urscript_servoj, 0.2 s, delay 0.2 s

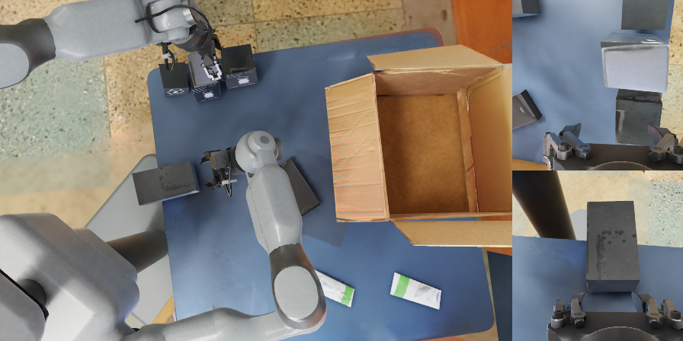R joints 34 56 -92 89 33 11 -66, 364 -48 135, -40 29 -87, 60 80 -1, 61. L joints -61 -78 125 -72 56 -38 -27, 618 85 258, 12 -28 -95, 66 74 -13, 89. Camera 386 -208 1438, 6 4 -100, 63 -78 1
servoj([0.5956, 0.9688, -1.5975, 1.5548, 0.5794, 0.1998, -1.1602]) # right
rq_move(82) # right
servoj([-1.0667, -1.3569, 2.1753, -1.2538, 0.9750, -0.6696, -0.4633]) # left
rq_move(2) # left

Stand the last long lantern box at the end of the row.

servoj([0.6404, 0.9173, -1.5927, 1.5805, 0.5926, 0.2212, -1.2025]) # right
rq_move(85) # right
servoj([-1.0998, -1.2843, 2.1866, -1.3997, 0.9360, -0.6164, -0.4876]) # left
rq_move(0) # left
